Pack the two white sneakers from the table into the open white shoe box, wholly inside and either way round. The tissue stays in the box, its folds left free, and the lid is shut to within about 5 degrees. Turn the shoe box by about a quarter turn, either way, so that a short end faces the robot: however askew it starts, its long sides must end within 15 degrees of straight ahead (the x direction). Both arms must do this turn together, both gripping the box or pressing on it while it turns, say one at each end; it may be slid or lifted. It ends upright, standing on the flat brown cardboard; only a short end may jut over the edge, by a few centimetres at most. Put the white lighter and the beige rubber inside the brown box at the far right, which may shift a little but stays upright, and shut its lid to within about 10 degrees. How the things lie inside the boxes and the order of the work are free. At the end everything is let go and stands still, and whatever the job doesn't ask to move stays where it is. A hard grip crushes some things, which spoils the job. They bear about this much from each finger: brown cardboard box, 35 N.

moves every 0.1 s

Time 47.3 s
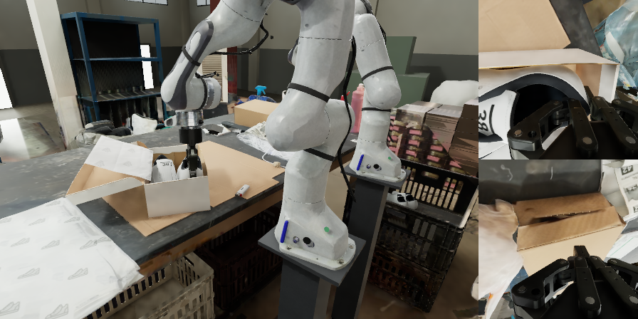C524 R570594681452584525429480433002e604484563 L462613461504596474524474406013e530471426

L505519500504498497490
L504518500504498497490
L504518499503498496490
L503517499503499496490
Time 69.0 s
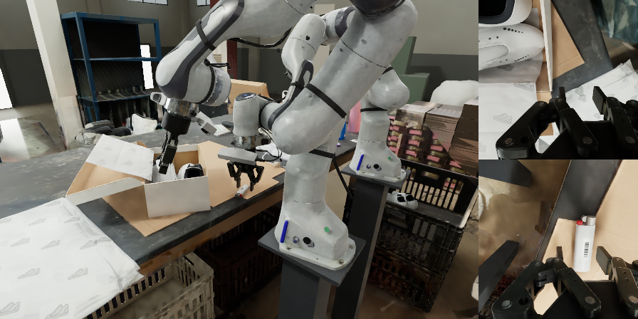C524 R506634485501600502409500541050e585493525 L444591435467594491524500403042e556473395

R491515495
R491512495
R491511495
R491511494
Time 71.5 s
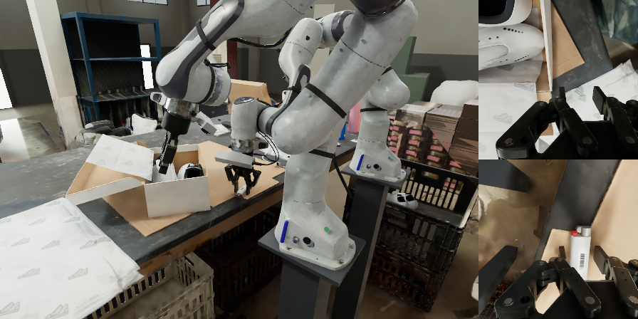C524 R503637483499600499409500542036e582495524 L444591435467594491524500403042e556473395

R503498501501500499460
R506499502501499499472
R506499502501499499475
R506499502501499499475
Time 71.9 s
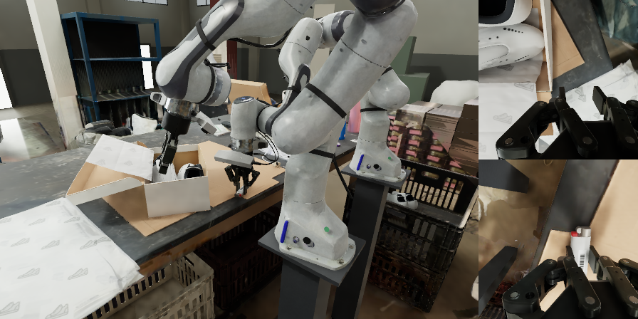C524 R502637483499600499410500543025e582495524 L444591435467594491524500403042e556473395

R506499502501499499475
R506499502
R506499502
R506499502
R506499503
R506499503
R506499503
R506499503
R506499503
R506499503
R506499503
R506499503
R506499503
R510487514
R515476526
R522461540
R527446553
R523448545
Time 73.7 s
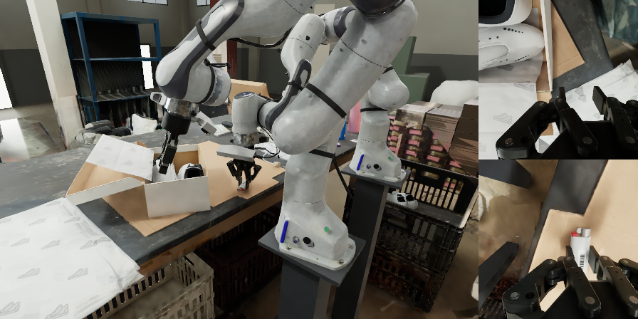C524 R505632491501600499409501542025e587491527 L444591435467594491524500403042e556473395

R526442546
R529441545
R530446547501498501490
R530451550502497501490
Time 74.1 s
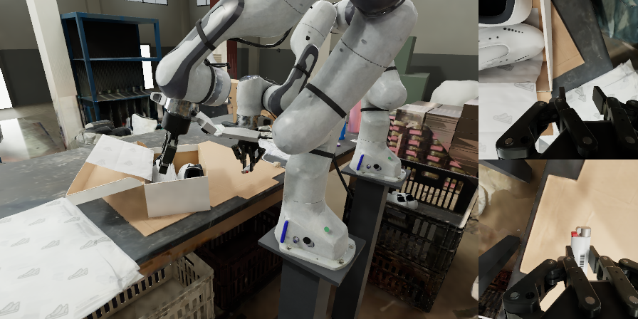C524 R509620502501600499409501541025e597482531 L444591435467594491524500403042e556473395

R529458548502497502490
R529466547502495502490
R530471547502494502490
R529475548503493502490
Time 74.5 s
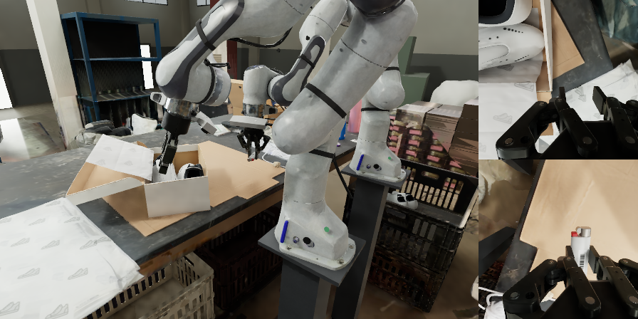C524 R515614515501600499407501536025e607477534 L444591435467594491524500403042e556473395

R529478550503492502490
R528479551503491503490
R527480552503491503490
R527481552503491504490
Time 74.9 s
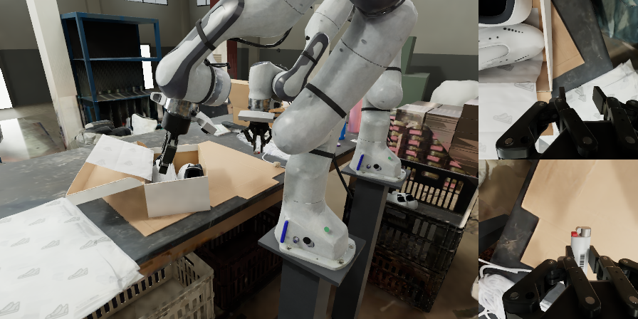C524 R521611528501600500404501527025e614474535 L444591435467594491524500403042e556473395

R526481552503490504490
R526481551503490505490
R526481551503490505490
R526482550503491505490
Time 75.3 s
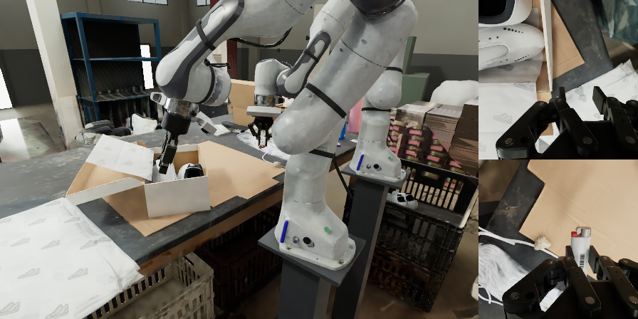C524 R526610542500600501401500517025e620472537 L444591435467594491524500403042e556473395

R525482549502491505490
R525482549502491505490
R525482549503490505490
R525482549503490505490
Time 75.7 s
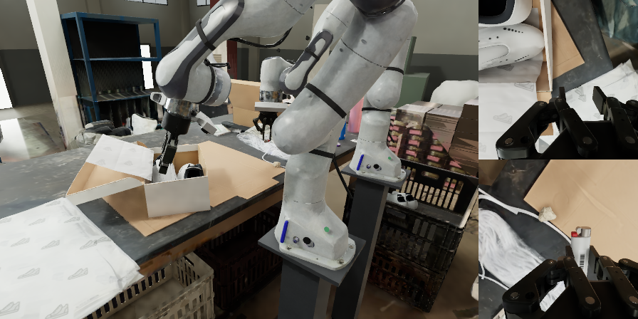C524 R532608556499600501400499507025e625471538 L444591435467594491524500403042e556473395

R525482548503490505490
R525482548503491505490
R525483547503491505490
R525483547503491505490
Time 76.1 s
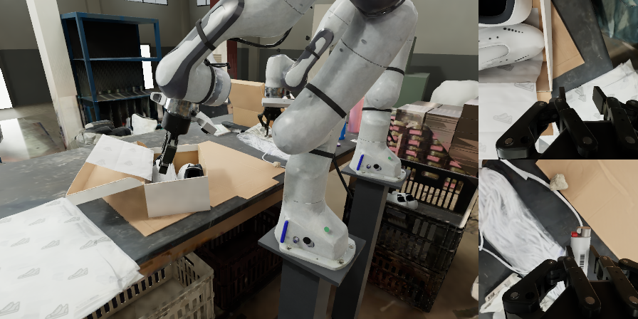C524 R537607570497600502400497497025e628470539 L444591435467594492524500403042e556473395

R525483546503490505490
R525483546503490505490
R524483545503490504490
R524483545503490504490
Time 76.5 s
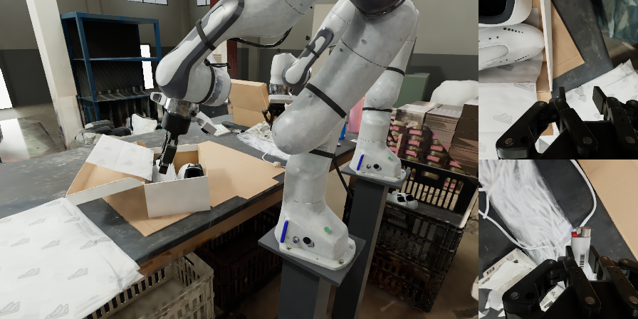C524 R543606584495600502401496487025e631470541 L444591435467594492524500403042e556473395

R524483544503491504490
R523483545503491505490
R522482546503490505490
R521482546503490505490
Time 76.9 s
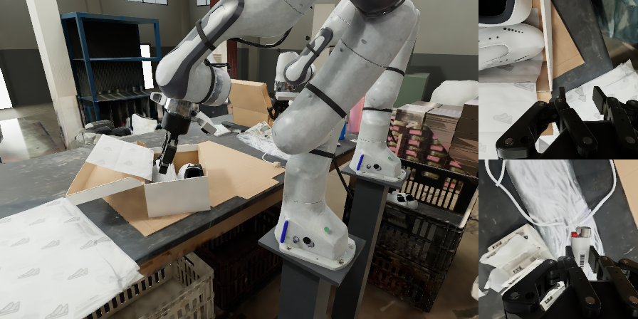C524 R550605597494600502403494477025e633470543 L444591435467594492524500403042e556473395

R520481546503490504490
R519481547503491504490
R518481547503491504490
R518483547503490503490
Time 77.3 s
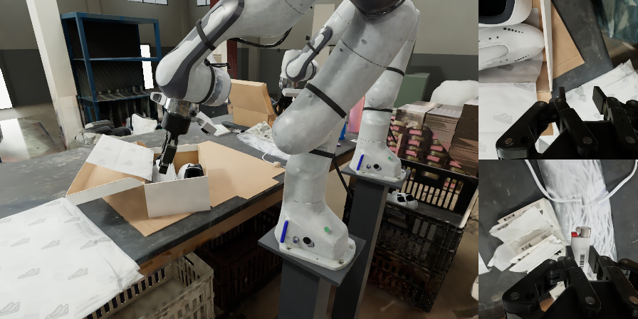C524 R555602610490599503406492467025e635470545 L444591435467594492524500403042e556473395

R518484548503490503490
R518486548502490502490
R518488549502491501490
R518490551501491500490
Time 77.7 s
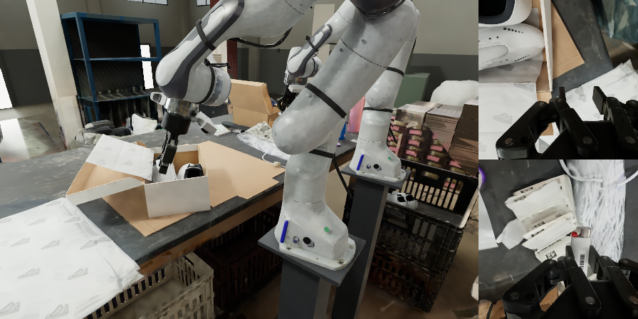C524 R561599623487599504410490457025e635470547 L444591435467594492524500403042e556473395

R518492551501491500490
R518492552501490500490
R519493552502490500490
R519492552502490500490
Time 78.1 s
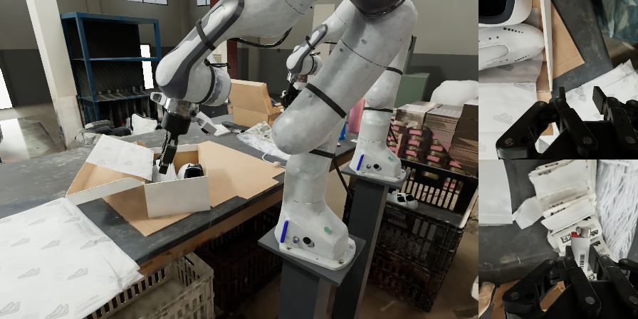C524 R566598636485599504415489448025e632471551 L444591435467594492524500403042e556473395

R518492552501490500490
R518492552501490500490
R517492552501491500490
R514492553501491500490
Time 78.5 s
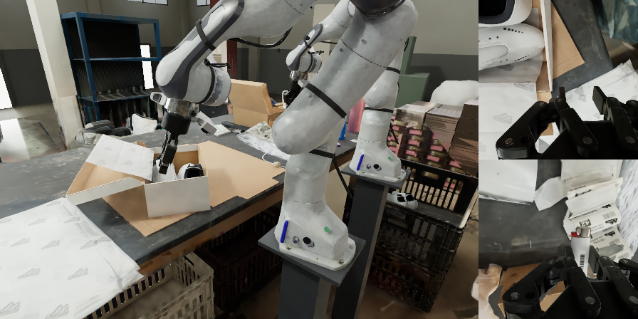C524 R571596650484599504421489440025e627473556 L444591435467594492524500403042e556473395

R510493555500492500490
R506493551500493500490
R500494552499494500490
R495495553499495500490
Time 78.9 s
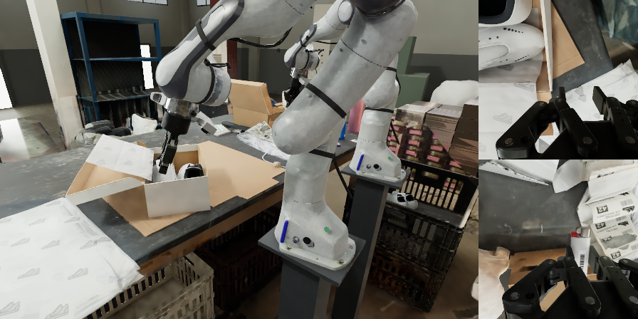C524 R572595663482598503426489434025e621477562 L444591435467594492524500403042e556473395

R492496549498496500490
R486497549498497500490
R481498549498498500490
R478497549498499500490
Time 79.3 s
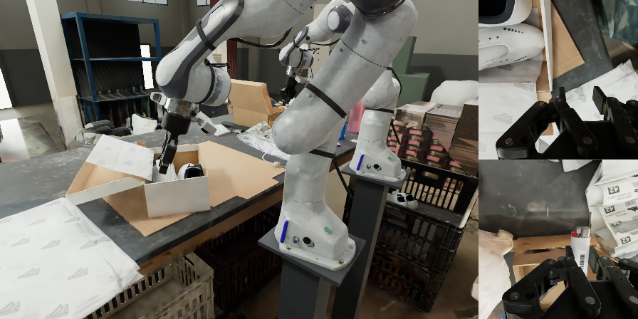C524 R567595674482598501428488432025e614483570 L444591435467594492524500403042e556473395

R476497550497499501490
R475497550497499501490
R476497550497500501490
R476503550497500501490
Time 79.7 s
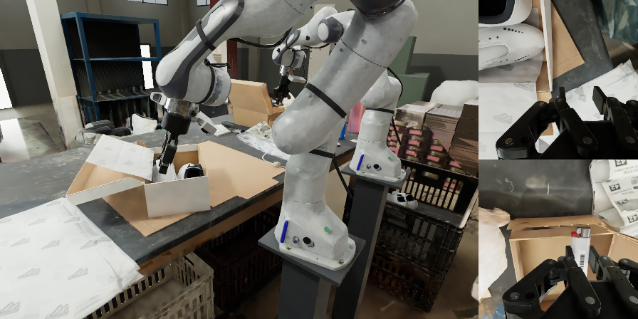C524 R559595685482598498429485431025e607492579 L444591435467594492524500403042e556473395

R476509549497501501490
R483510541497502501490
R488521533498502500490
R492529526498503500490
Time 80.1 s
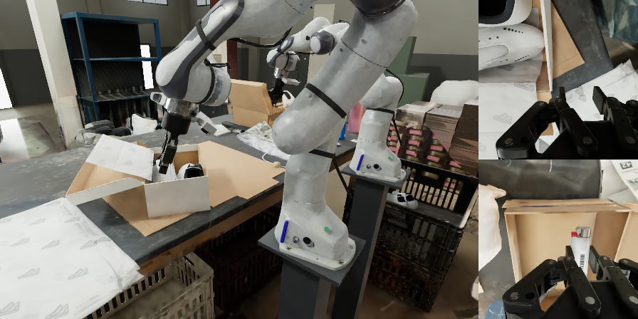C524 R552600694481598496430484430025e603501588 L444591435467594492524500403042e556473395

R495527520499503501490
R497531515499504501490
R499533514500504501490
R500535514501504501490
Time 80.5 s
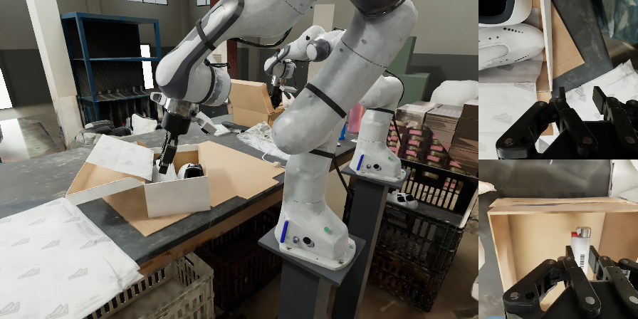C524 R550614695482598494430483430025e600510592 L444591435467594492524500403042e556473395

R500535514501504501490
R501531514501503502490
R501525514502503502490
R501518514502503502490
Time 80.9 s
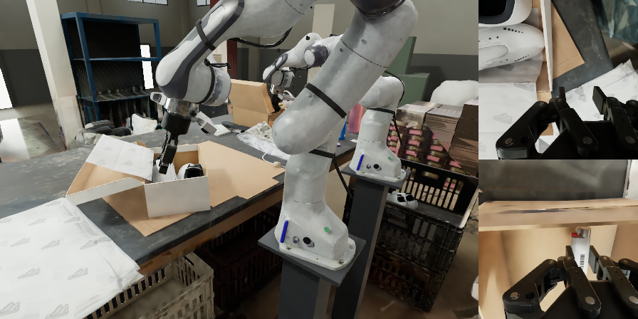C524 R549626695483598494429483431025e599515595 L444591435467594492524500403042e556473395

R502510514502502502490
R502505514501502502490
R502503514501502502490
R502502514502502502490
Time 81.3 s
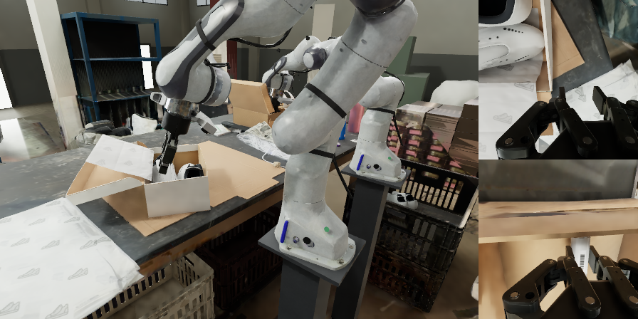C524 R549630695483598494429483431025e598518596 L444591435467594492524500403042e556473395

R502503514502502502490
R502503513502502503490
R502503513502502503490
R503502513501502503490
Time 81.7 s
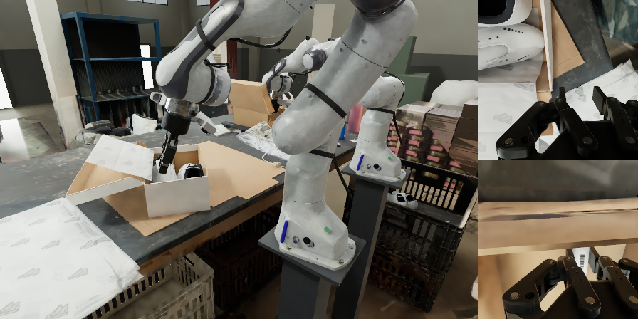C524 R548633695483598494429483431025e598520597 L444591435467594492524500403042e556473395

R503499513501502502490
R503496513502502502490
R503494513502501502490
R503492513502502502490
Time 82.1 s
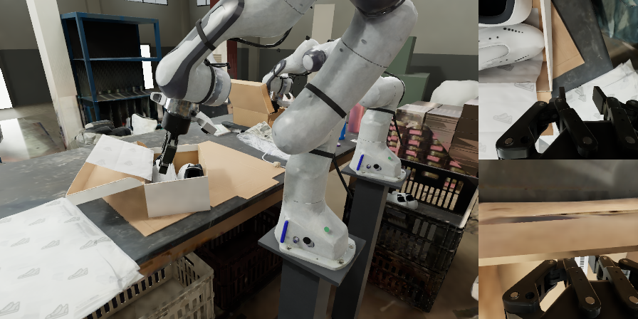C524 R548635695482598494429483431025e598521597 L444591435467594492524500403042e556473395

R503492513502502502490
R503492513
R503494510
R503496507
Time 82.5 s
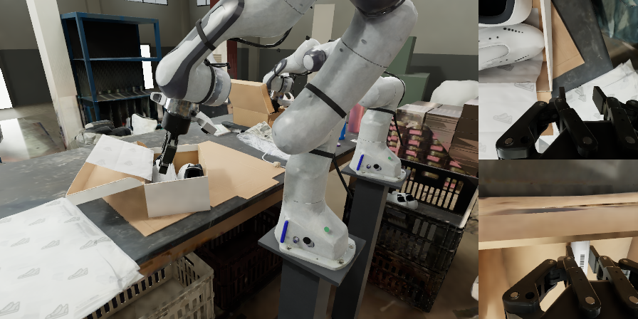C524 R549633698481598496429483432025e599521598 L444591435467594492524500403042e556473395

R502498503
hold
hold
R499500498
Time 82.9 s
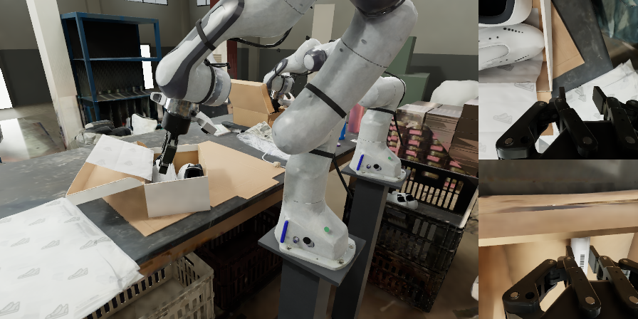C524 R549633699480598496428482433025e600521598 L444591435467594492524500403042e556473395

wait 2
R502500499
R502500499
R502500499
R502500499
R502500499
hold
